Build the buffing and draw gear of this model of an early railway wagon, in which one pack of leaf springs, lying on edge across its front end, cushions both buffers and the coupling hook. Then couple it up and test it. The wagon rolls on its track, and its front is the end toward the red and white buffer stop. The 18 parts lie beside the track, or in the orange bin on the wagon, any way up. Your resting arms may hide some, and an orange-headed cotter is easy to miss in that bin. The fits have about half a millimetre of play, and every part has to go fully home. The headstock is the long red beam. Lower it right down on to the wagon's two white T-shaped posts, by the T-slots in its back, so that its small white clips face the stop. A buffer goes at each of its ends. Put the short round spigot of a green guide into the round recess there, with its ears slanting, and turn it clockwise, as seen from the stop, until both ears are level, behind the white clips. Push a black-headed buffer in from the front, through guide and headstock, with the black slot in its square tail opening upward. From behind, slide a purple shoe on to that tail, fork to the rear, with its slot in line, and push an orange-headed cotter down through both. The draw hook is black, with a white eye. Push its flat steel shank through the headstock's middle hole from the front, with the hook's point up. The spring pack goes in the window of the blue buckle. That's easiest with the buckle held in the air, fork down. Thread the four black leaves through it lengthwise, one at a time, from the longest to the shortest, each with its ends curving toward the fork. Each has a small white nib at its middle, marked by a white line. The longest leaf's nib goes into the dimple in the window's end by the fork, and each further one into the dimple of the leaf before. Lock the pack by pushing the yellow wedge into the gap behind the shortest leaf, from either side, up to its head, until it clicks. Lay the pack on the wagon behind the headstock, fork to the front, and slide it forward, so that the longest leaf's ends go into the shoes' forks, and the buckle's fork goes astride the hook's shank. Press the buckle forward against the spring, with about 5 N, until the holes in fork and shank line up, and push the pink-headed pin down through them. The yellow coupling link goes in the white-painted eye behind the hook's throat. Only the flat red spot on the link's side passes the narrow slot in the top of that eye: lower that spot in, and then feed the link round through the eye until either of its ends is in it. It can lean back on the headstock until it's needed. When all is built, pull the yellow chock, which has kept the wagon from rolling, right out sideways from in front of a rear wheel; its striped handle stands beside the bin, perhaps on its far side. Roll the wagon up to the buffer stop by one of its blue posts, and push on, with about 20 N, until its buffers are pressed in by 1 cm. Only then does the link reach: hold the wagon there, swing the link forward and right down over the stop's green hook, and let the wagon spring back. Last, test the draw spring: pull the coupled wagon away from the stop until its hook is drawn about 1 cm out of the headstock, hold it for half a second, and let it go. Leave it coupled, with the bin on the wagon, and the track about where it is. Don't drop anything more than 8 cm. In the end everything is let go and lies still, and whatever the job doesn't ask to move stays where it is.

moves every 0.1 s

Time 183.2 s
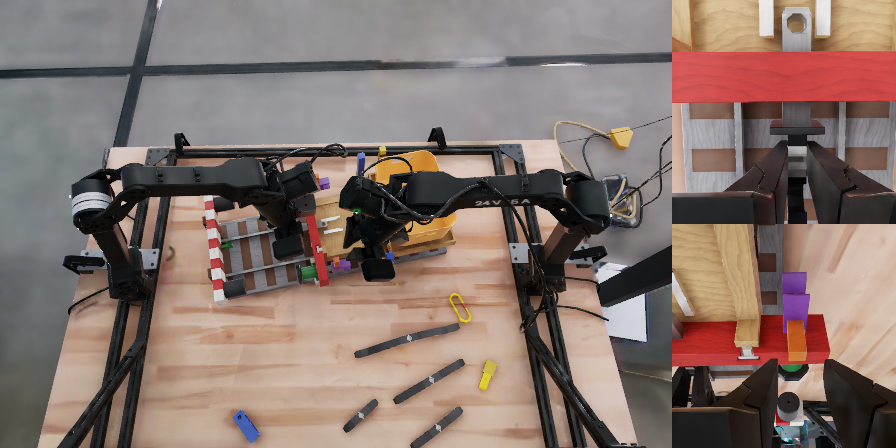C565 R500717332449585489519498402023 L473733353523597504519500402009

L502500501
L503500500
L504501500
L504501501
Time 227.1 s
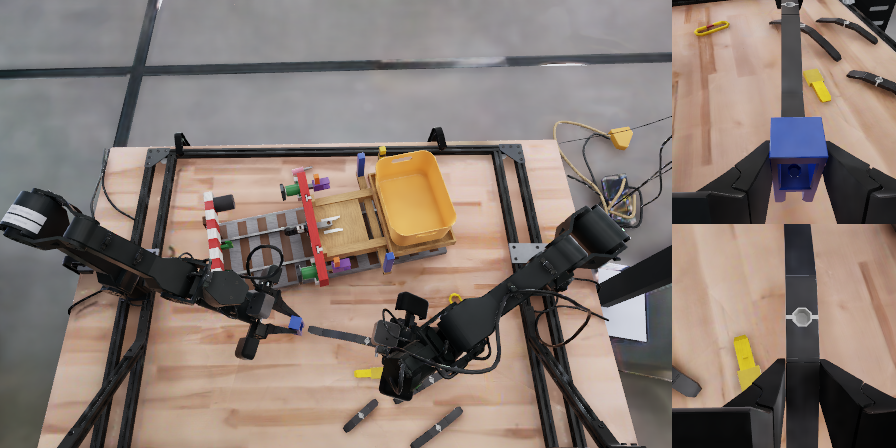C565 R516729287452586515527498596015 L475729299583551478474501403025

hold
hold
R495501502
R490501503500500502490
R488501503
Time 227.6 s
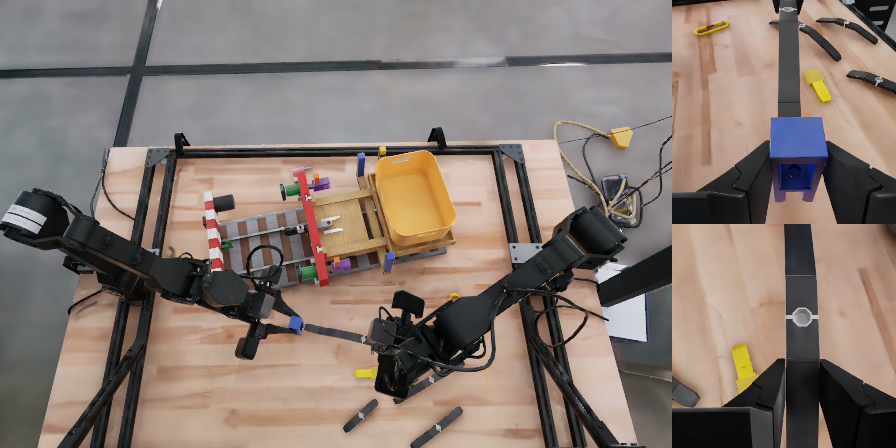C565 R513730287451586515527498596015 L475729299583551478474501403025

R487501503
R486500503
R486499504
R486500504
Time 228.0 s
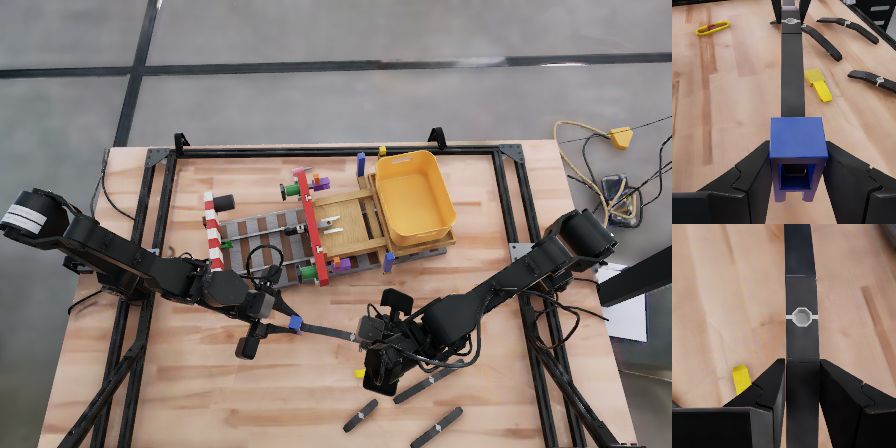C565 R508730289451586515527498596015 L475729299584551479474501403025

R486500504
R486499503
R486499503
R486500503
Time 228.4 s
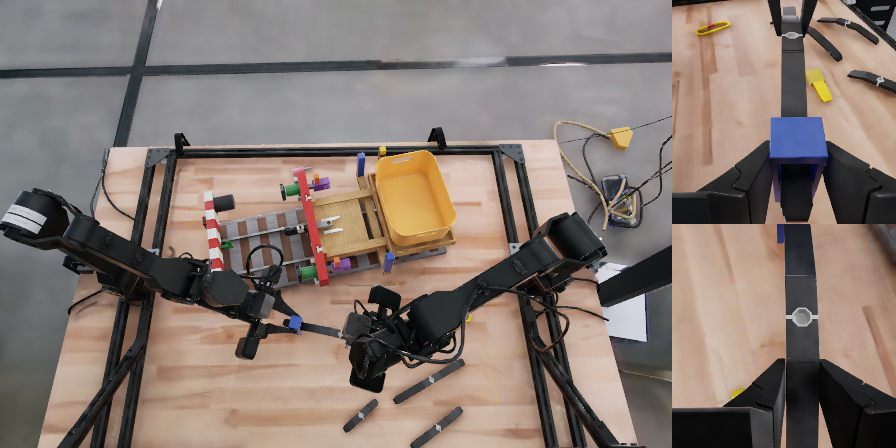C565 R502730290451586515527499596015 L475729299584551479474501403025

R486501504
R486501503
R486502503
R487503503
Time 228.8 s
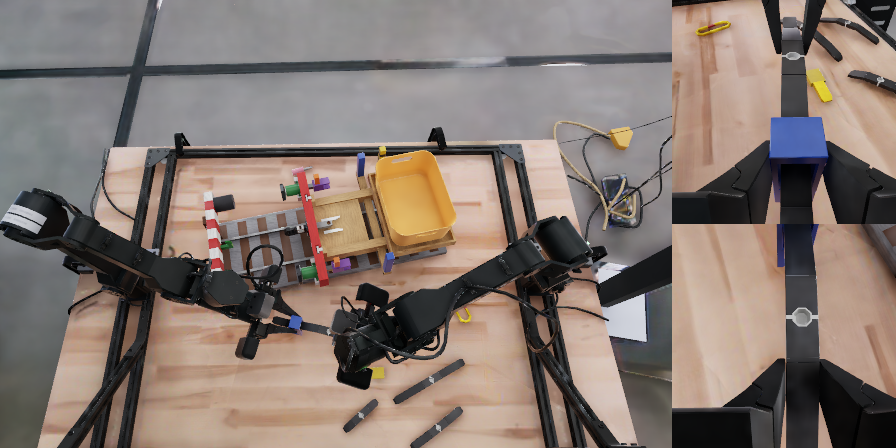C565 R497730292451586515527498596015 L475729299584551479474501403025

R487503503
R487503504
R486503503501499500490
R486503503
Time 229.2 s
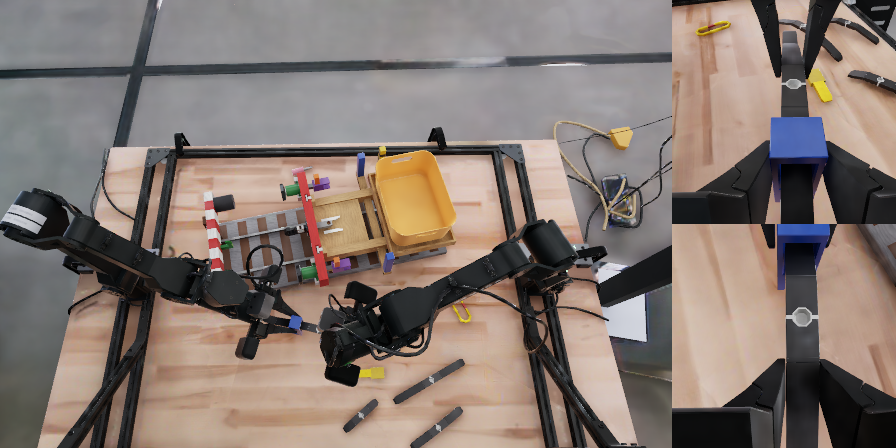C565 R491732293451586516527498596015 L475729299584551479474501403025

R487504503
R487504504
R486504503
R488503503
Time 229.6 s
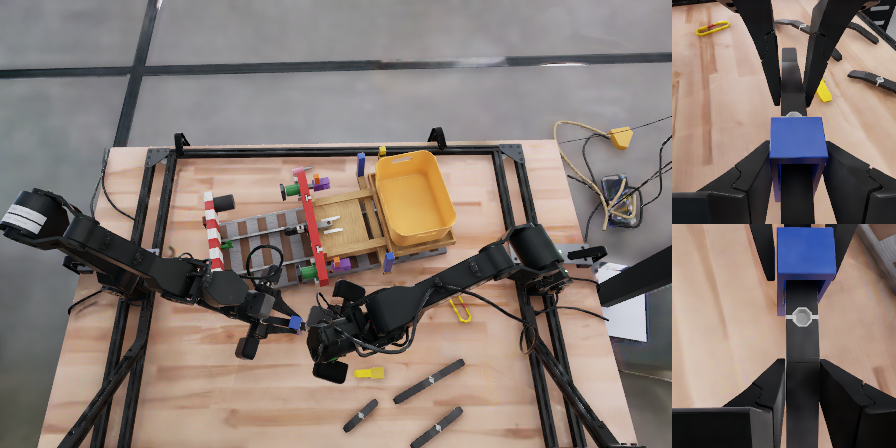C565 R486733295451586516527498596015 L475729299584551479474501403025

R490503503
R492503502
R495502501
R496501500
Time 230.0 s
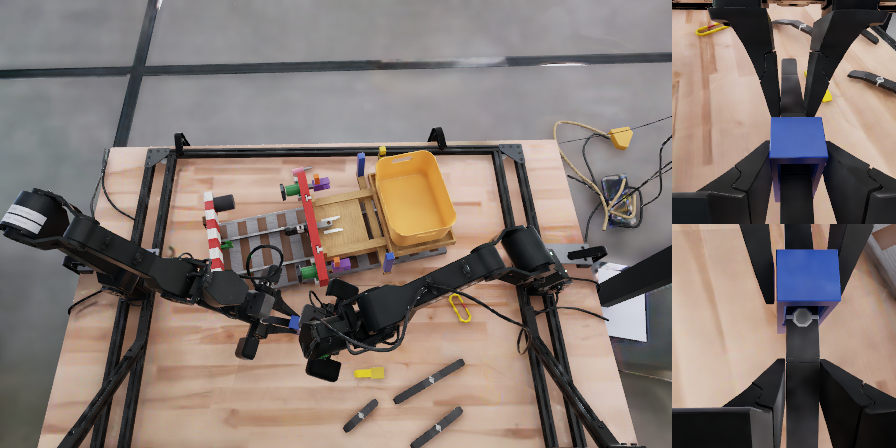C565 R483735296451586516527498596015 L475729299584551479474501403025

R496501501
R495501501
R495501501
R496502500
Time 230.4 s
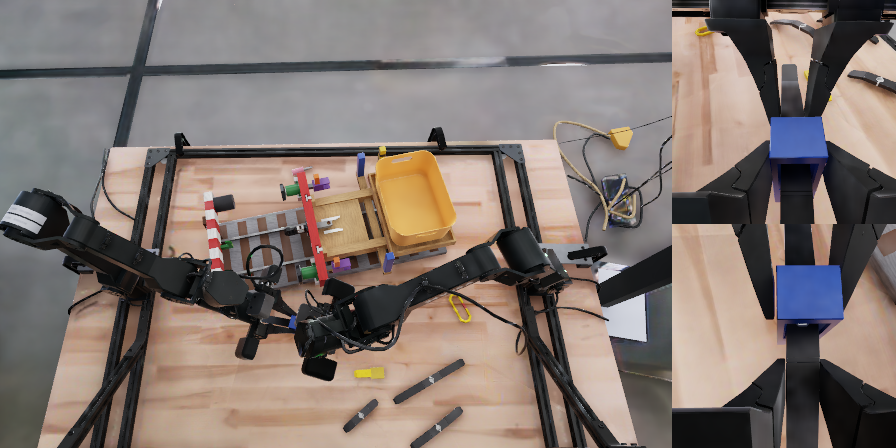C565 R481735296451586516527498596015 L475729299584551479474501403025

R496502501
R498501500
hold
hold
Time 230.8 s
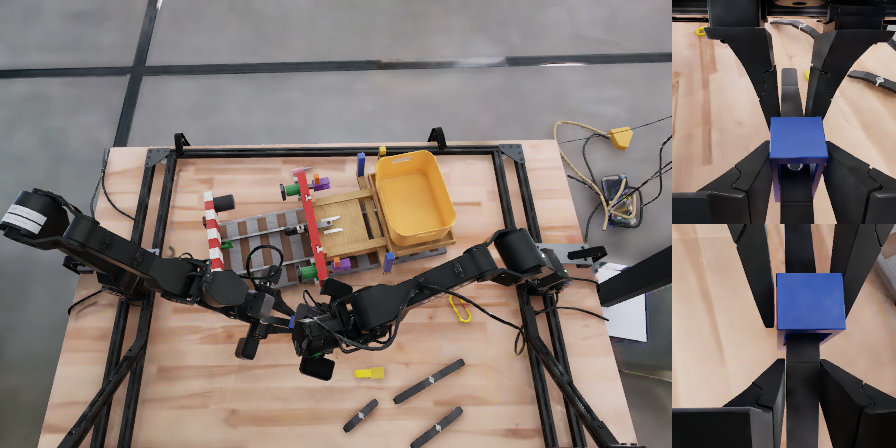C565 R480735296451586516527498596015 L475729299584551478474501403025

hold
R501502499
R501503499
R500503500
R500502500
hold
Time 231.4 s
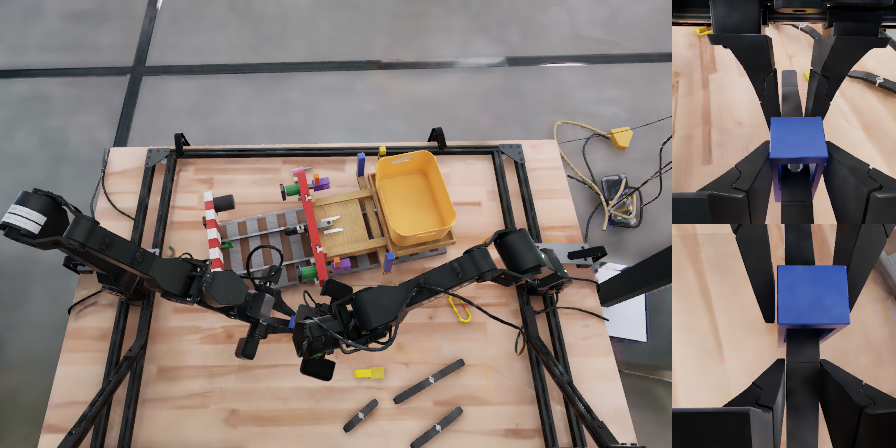C565 R481736296451586516527498596015 L475729299584551478474501403025

hold
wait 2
R500500500500500500514
R500500500500500500511
R500500500500500500509
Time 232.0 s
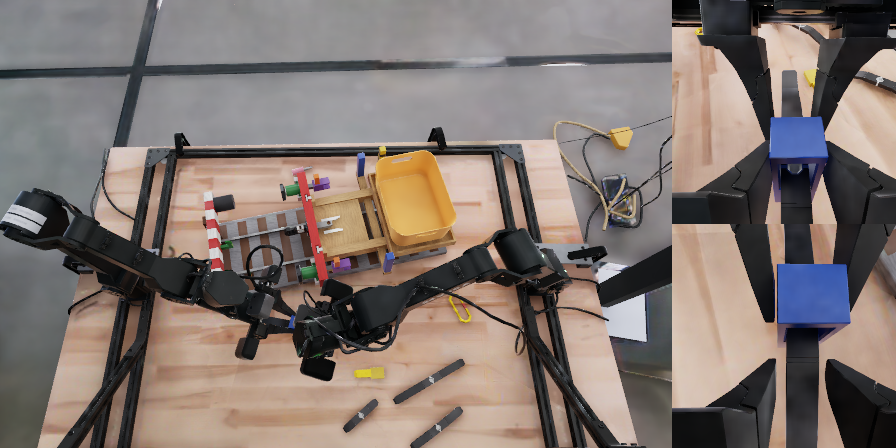C565 R481736296451586516527498596025 L475729299584551478474501403025

hold
hold
hold
R507488498
R514476496
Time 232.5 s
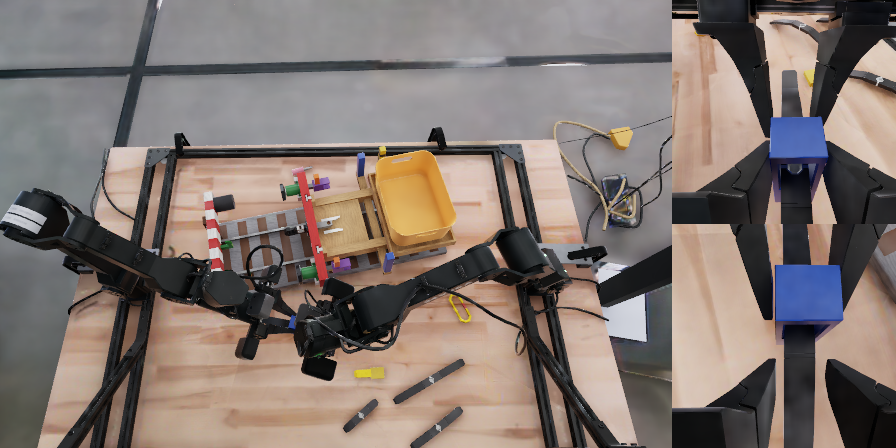C565 R482733296451586516526498596025 L475729299584551478474501403025

R524482494500497501500
R529494493500494502500
R533505493500492502500
R533507492499490503500
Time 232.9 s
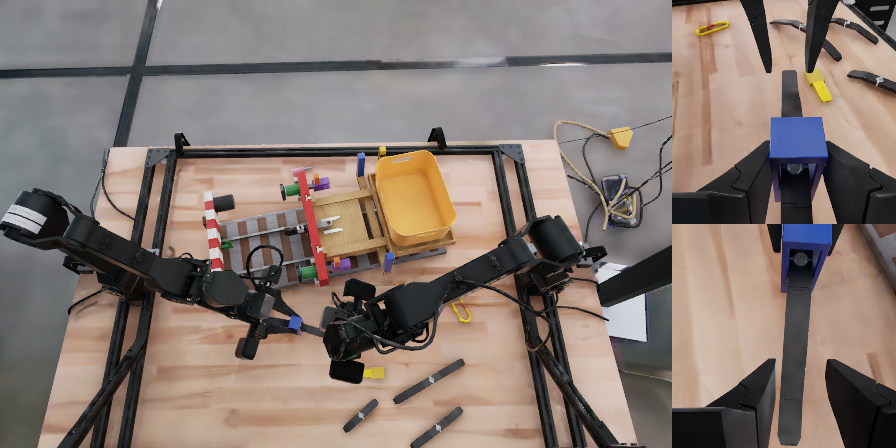C565 R494731293447584511518499598025 L475729299584551478474501403025

R533508493499490503500
R533509493499490503500
R533509493500491503500
R533509492500491503500
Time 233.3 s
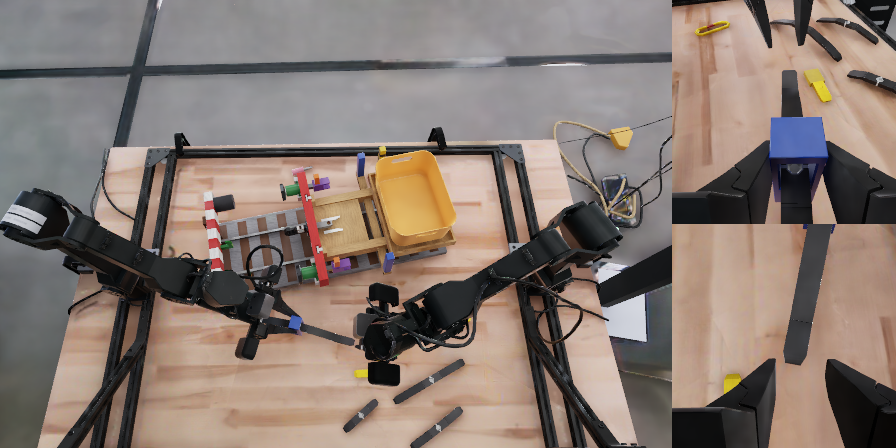C565 R507734290443582503505500600025 L475729299584551478474501403025

R533508492500490503500
R533508493499490503500
R534508493499490503500
R533508493500491503500
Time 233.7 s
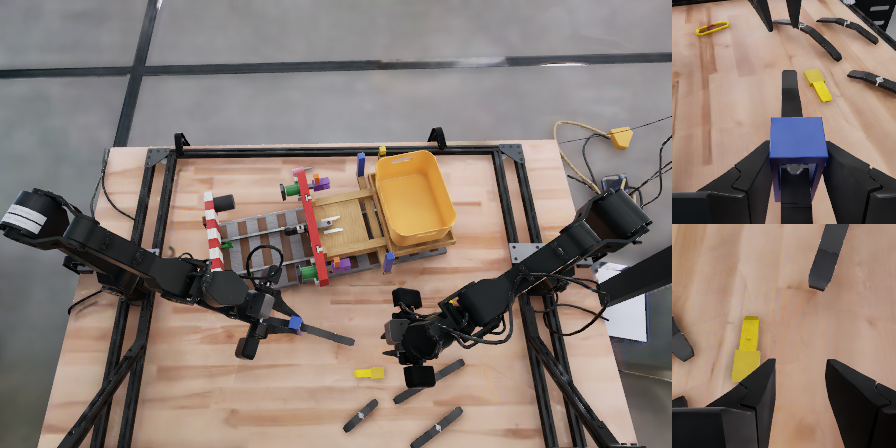C565 R520736287439579494491501600025 L475729299584551478474501403025

R534508492500490503500
R533508492499490503500
R533508493499490503500
R533508493500491503500
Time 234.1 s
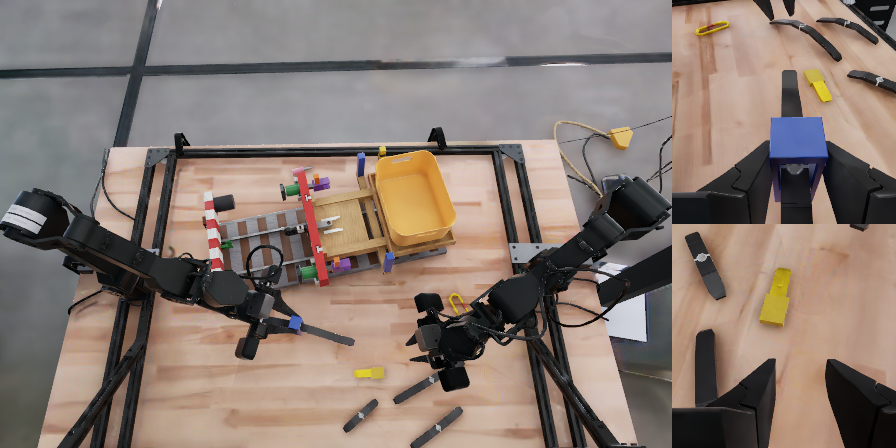C565 R534739284437576485478501597025 L475729299584551478474501403025

R534508493500491503500
R533508493500490503500
R531508494500491502500
R526507495500493502500
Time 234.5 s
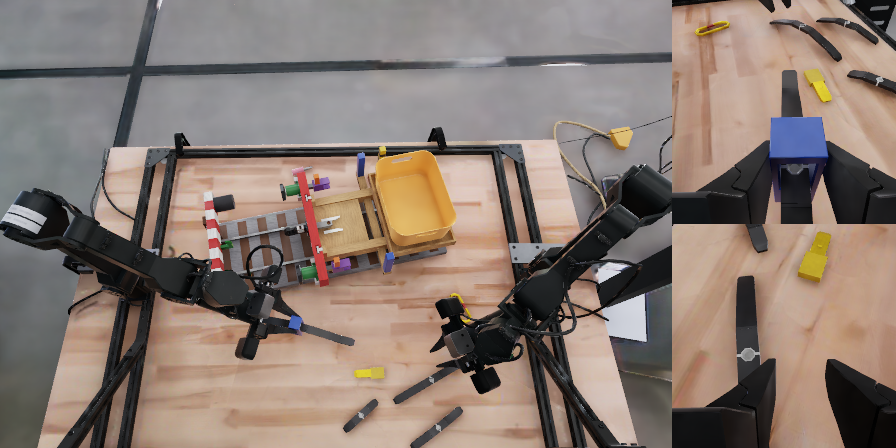C565 R546742281437574476465500594025 L475729299584551478474501403025

R521505496499494502500
R511502497499497501500
R509502498500498500500
R510502498500497501500
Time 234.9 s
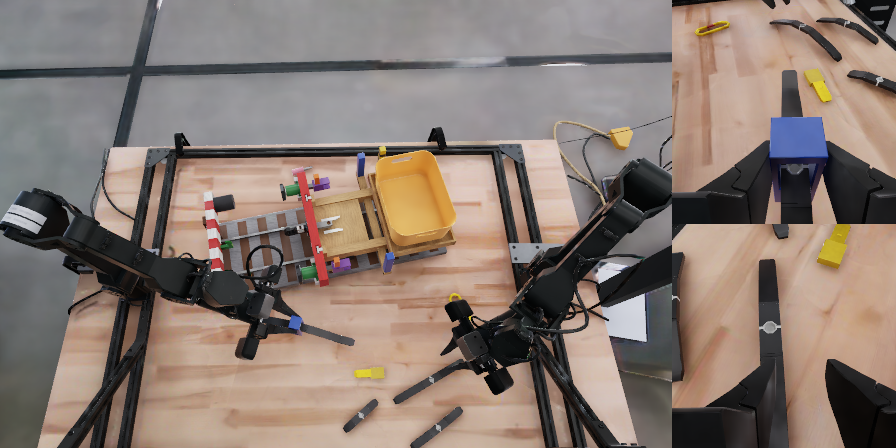C565 R552743280437572472460500592025 L475729299584551478474501403025

R511504498500497501500
R509503499
R507502499500498500500
R505501499
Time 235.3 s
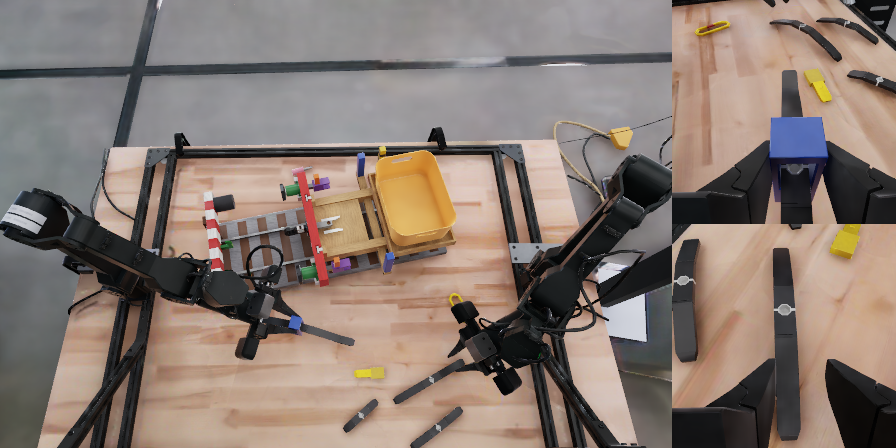C565 R555744279437572470457500590025 L475729299584551478474501403025

R505502499
R505502499500499501500
R505502500
R505502500500498500500
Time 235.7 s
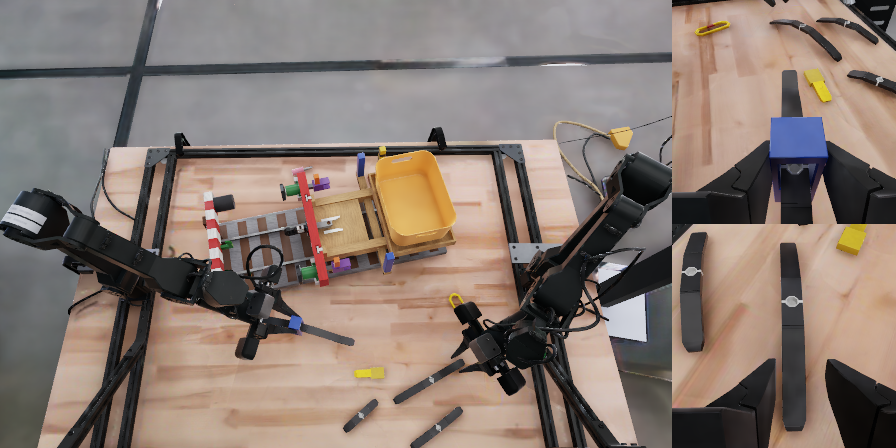C565 R557744279437571469456499590025 L475729299584551478474501403025

R502500500
hold
hold
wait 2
R492508495500500500506
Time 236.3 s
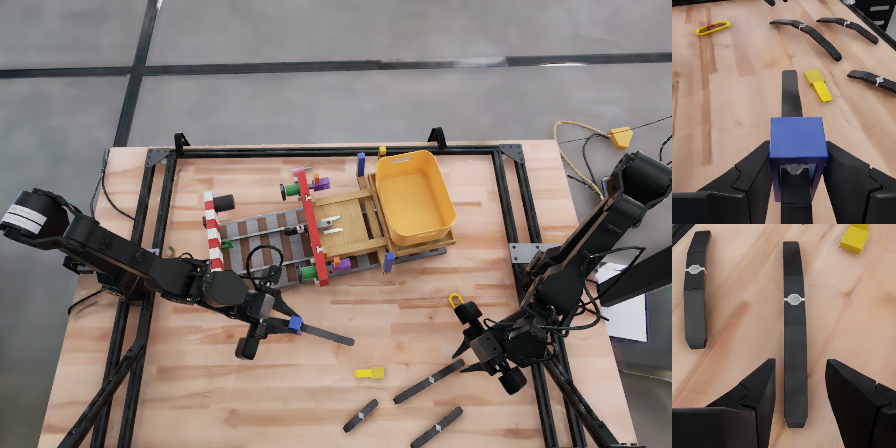C565 R557745279437571469455500589026 L475729299584551478474501403025

R484515491499501500506
R484515491
R488512494
R493507497
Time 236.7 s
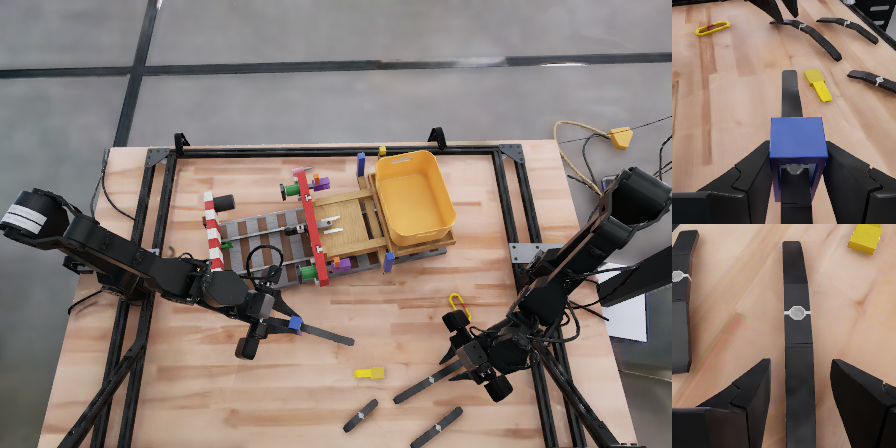C565 R551750276437571468456501590031 L475729299584551478474501403025

R496504497
R498502499
hold
hold
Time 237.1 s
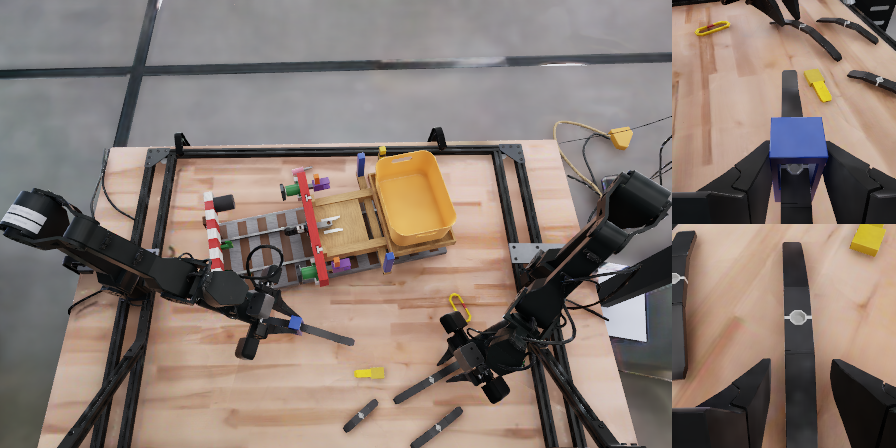C565 R551751275437571468456501590031 L475729299584551478474501403025

hold
R500500500500500500469
R500501500500500500469
R500500500500500500481
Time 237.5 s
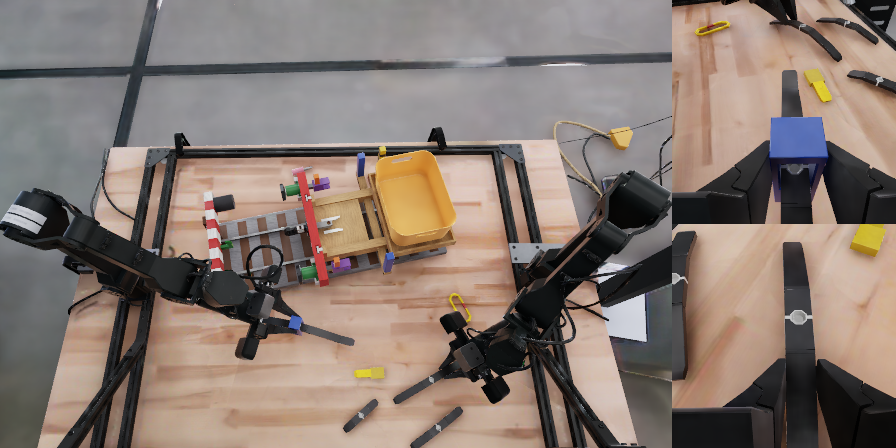C565 R551751275437571468456501590015 L475729299584551478474501403025

R500500500500500500486
R500500500500500500486
R500500500500500500486
R500498500
R500495500
R500488500
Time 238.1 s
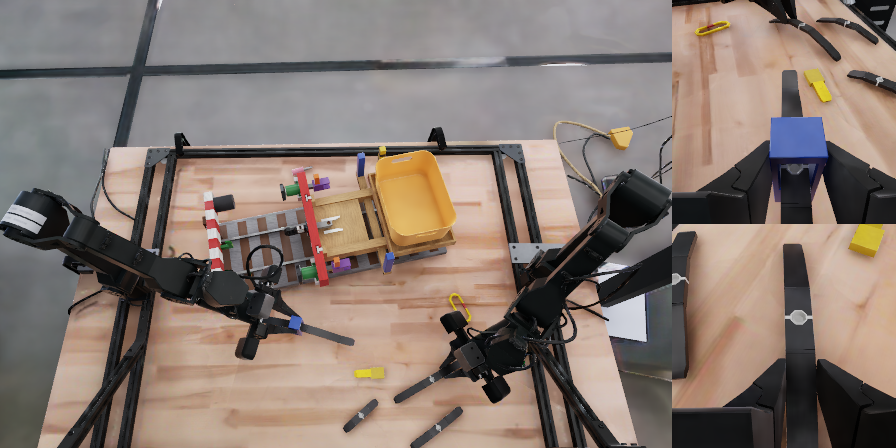C565 R551749276437571468456501590015 L475729299584551478474501403025

R500483499
R500479499
R499476500
R499484500
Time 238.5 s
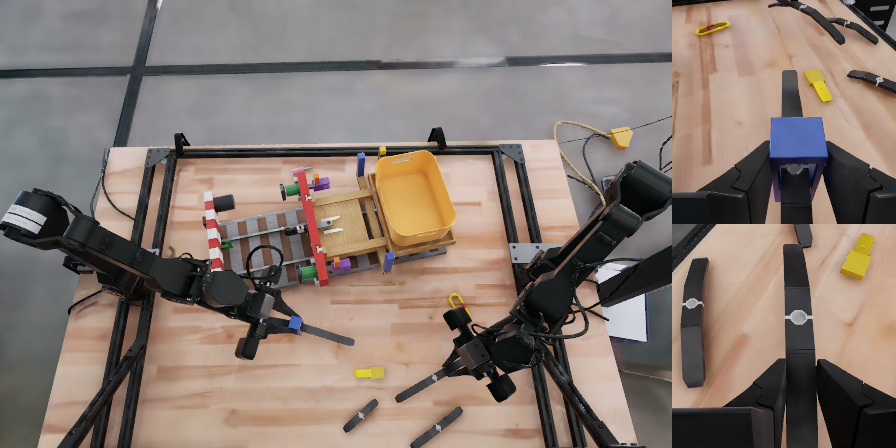C565 R551742276437571469456501590015 L475729299584551478474501403025

R500494500
hold
hold
hold
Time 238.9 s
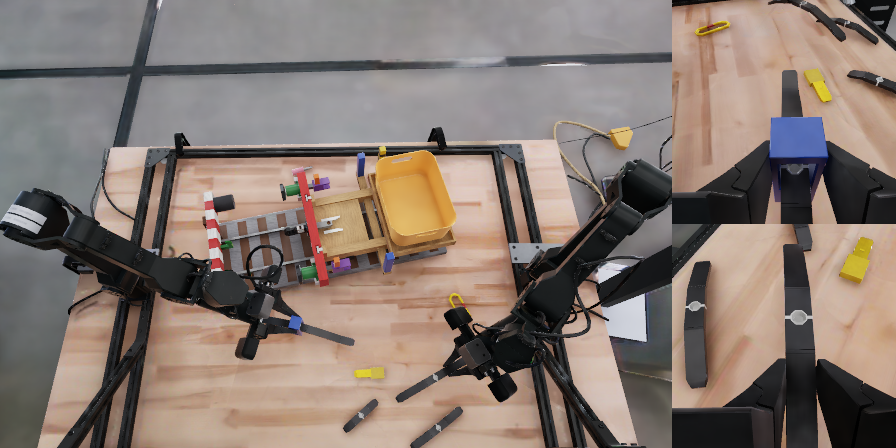C565 R551741275437571468456501590015 L475729299584551478474501403025

hold
R503491502
R507482503
R505486502
R501495501
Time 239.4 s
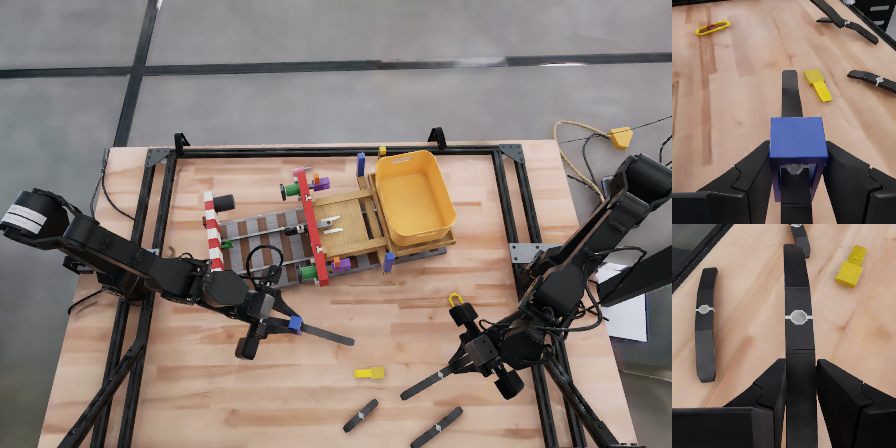C565 R553737276437571468455500590015 L475729299584551478474501403025

hold
hold
hold
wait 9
R494497500501503500490
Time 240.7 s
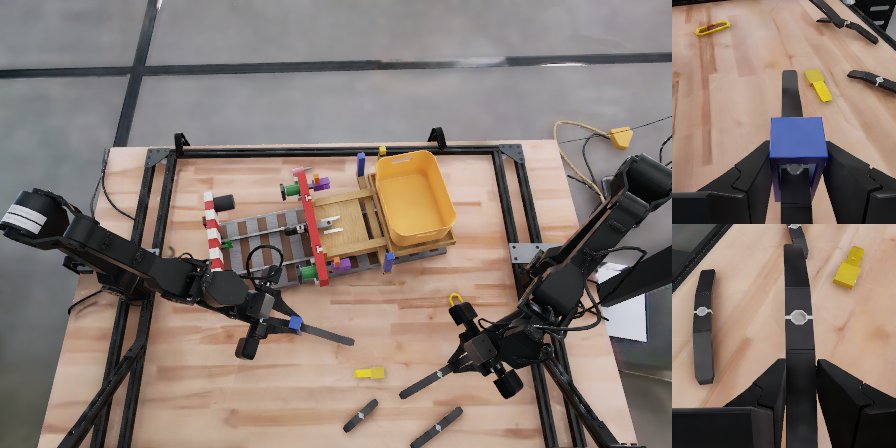C565 R552736276437571469456500590015 L475729299584551478474501403025

R479492502501510500490
R458484506500520502490
R440482512500529503490
R430482516500534504490
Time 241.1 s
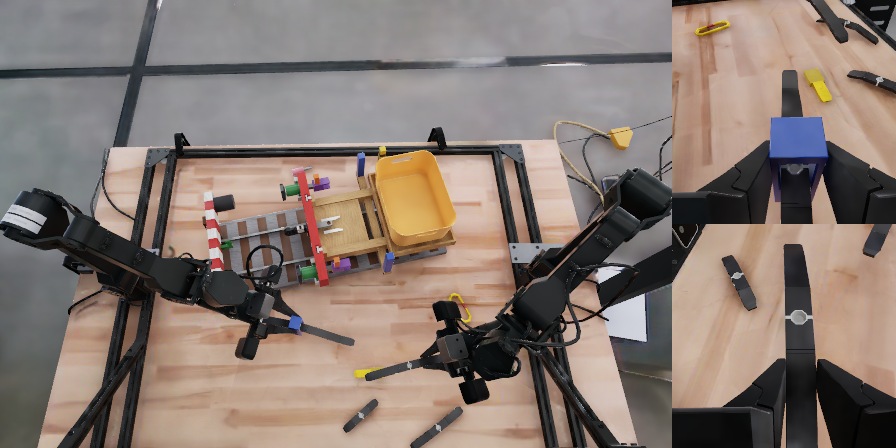C565 R534731279429569490484499599015 L475729299584551478474501403025

R429486521500534504490
R435491524500531505490
R449496522500525504490
R468499515500515503490
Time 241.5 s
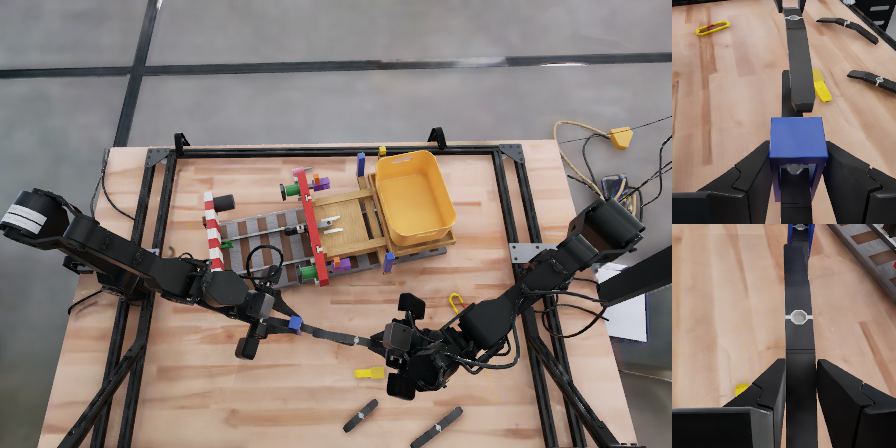C565 R510728288426565519524499597015 L475729299584551478474501403025

R487500506500506502490
R497501501
hold
hold
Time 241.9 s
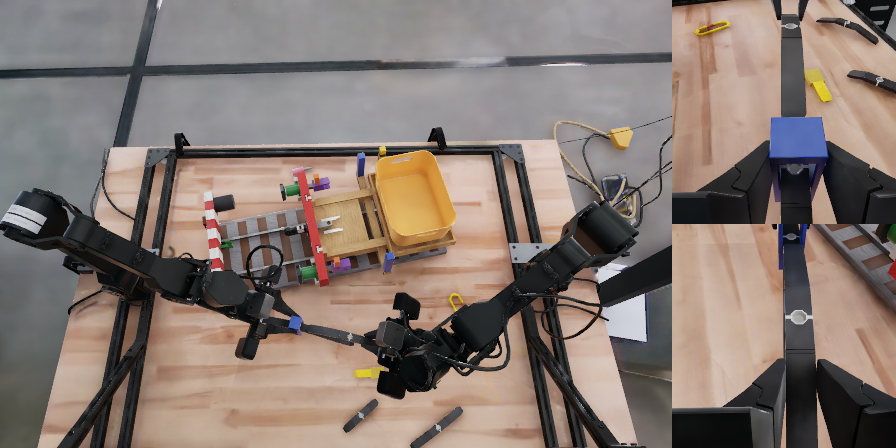C565 R508728289426564521526499596015 L475729299584551478474501403025

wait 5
R496499501
R491500503
R487500504
R486500504
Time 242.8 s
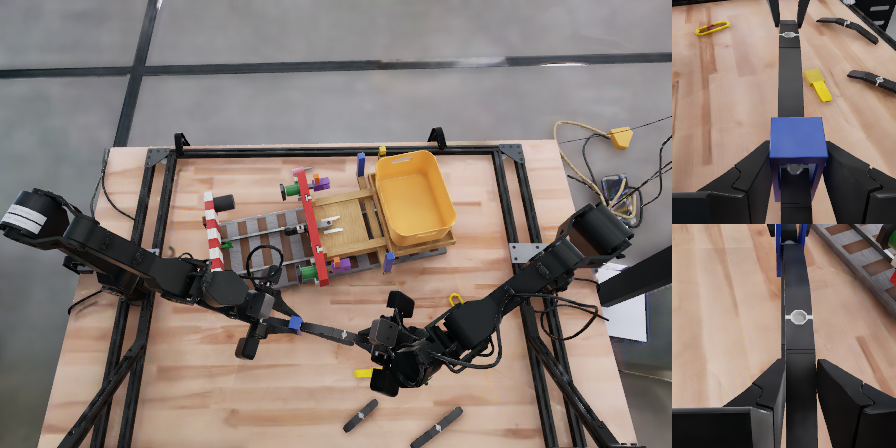C565 R505729290426564521527499596015 L475729299584551478474501403025

R486499503
R486500503
R485500504
R486500504
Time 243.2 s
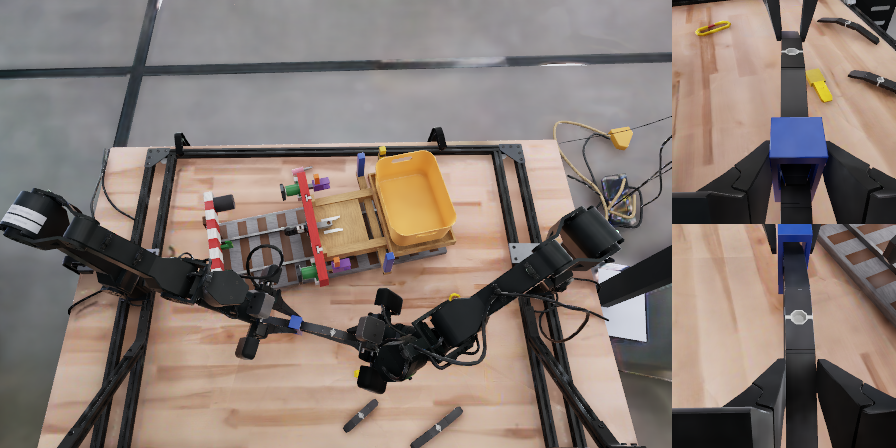C565 R499729291426564521527499596015 L475729299584551479474501403025

R486500503
R486501504
R486502504500500499490
R486501504
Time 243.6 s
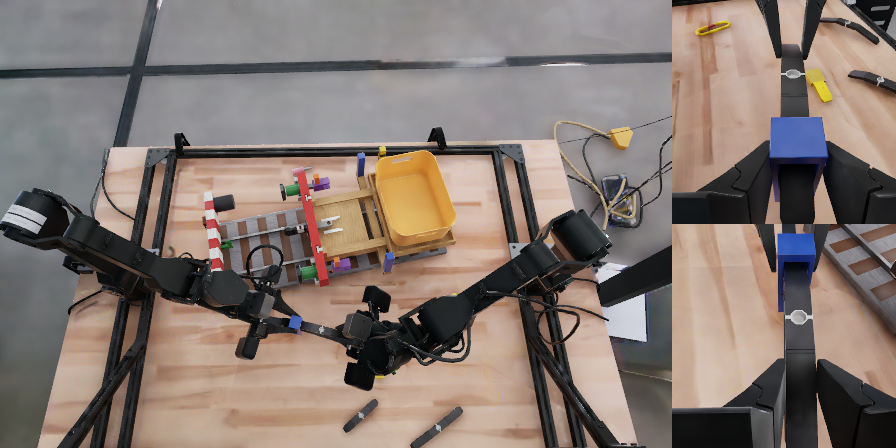C565 R494729293427565521527499596015 L475729299584551479474501403025

R486501503500500497490
R486501503499500497490
R486501503
R486503503
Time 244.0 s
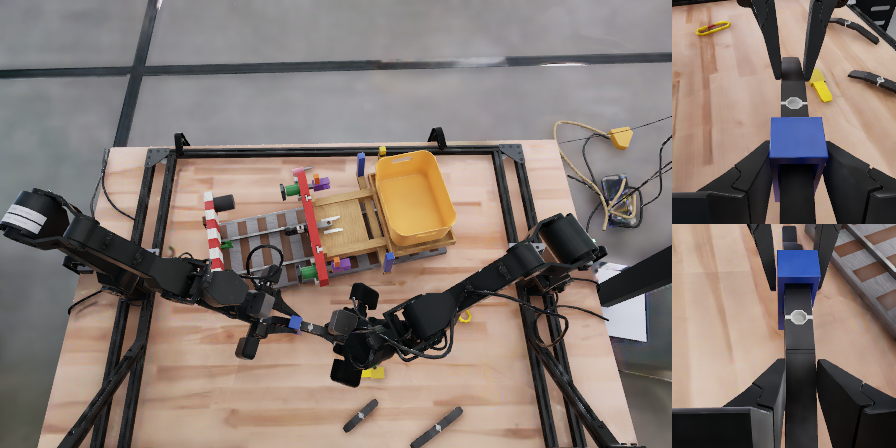C565 R488730294429567520527499596015 L475729299584551479474501403025

R492502503
R493501502500500499490
R492501503
R491501502500500498490
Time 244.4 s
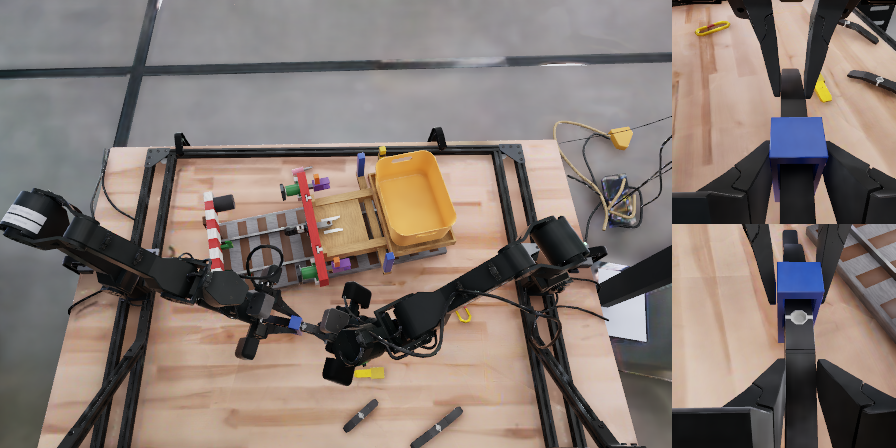C565 R485731295430568520527499596015 L475729299584551478474501403025

R495501501
R496500501
R496502502
R495501502
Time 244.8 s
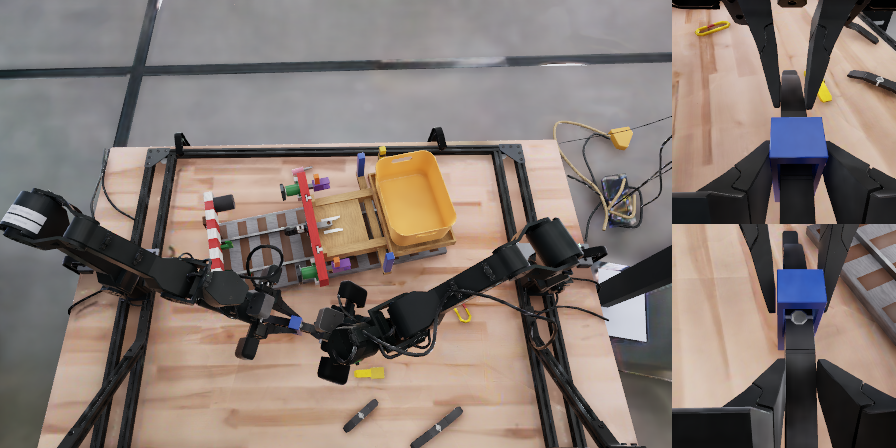C565 R483731295431569520527498596015 L475729299584551478474501403025

R495501502500500499490
R495501502
R496501501
R498501500
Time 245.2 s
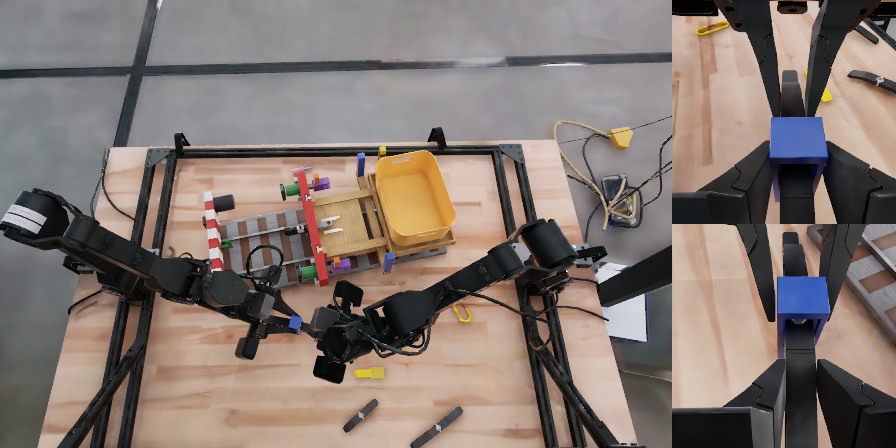C565 R482732296431570520527498596015 L475729299584551479474501403025

hold
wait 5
R500501500
R500503500
R500504500
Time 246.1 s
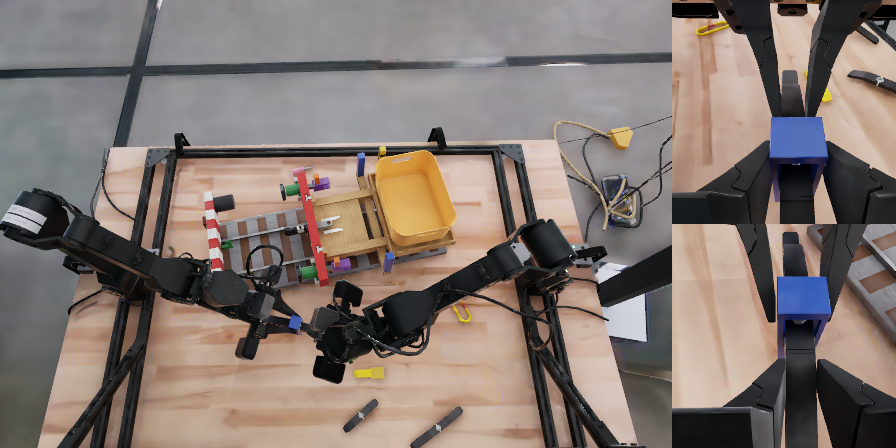C565 R481732296431570520527498596015 L475729299584551479474501403025

R500503500
hold
hold
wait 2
R500501500500500500514
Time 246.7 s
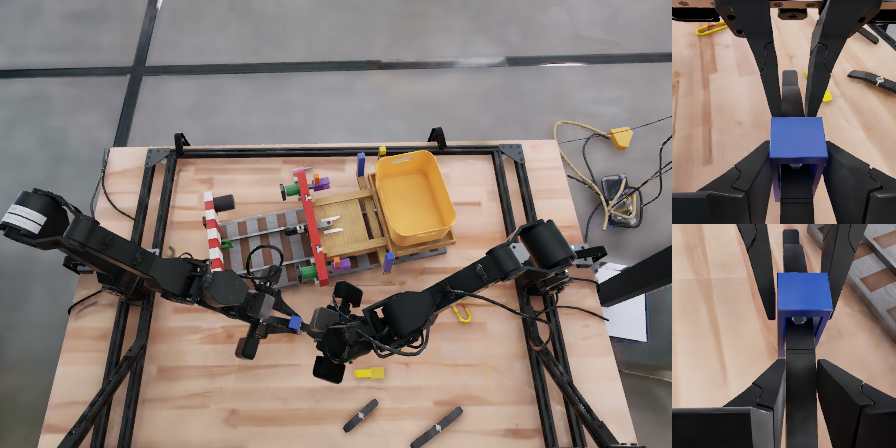C565 R481733296431570520527498596015 L475729299584551479474501403025

R500500500500500500511
R500500500500500500509
hold
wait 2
R506494499
